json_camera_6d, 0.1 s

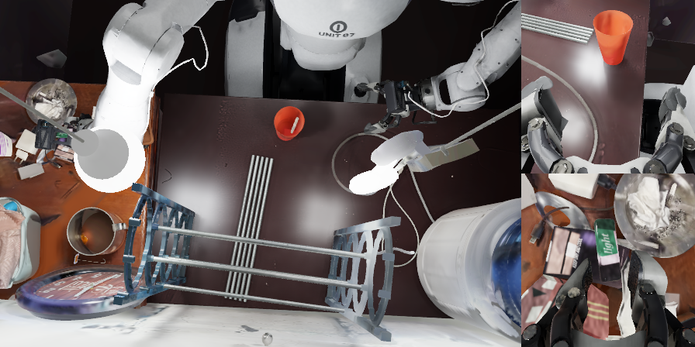R -486 -106 1318, -68 -11 72, 13 -99 -3, 38. L 252 -159 1274, -93 17 34, -13 -98 15, 102. Camera 1333, 0 -15 -99
{"right": {"position": [-0.486, -0.106, 1.318], "rotation": [-0.717, -0.075, -0.693, 0.130, -0.991, -0.028], "gripper": 0.038}, "left": {"position": [0.252, -0.159, 1.274], "rotation": [-0.355, -0.092, -0.930, -0.129, -0.981, 0.147], "gripper": 0.102}}

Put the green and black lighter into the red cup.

{"right": {"position": [-0.486, -0.104, 1.324], "rotation": [-0.718, -0.078, -0.692, 0.132, -0.991, -0.025], "gripper": 0.038}, "left": {"position": [0.252, -0.159, 1.274], "rotation": [-0.357, -0.092, -0.930, -0.128, -0.981, 0.147], "gripper": 0.103}}
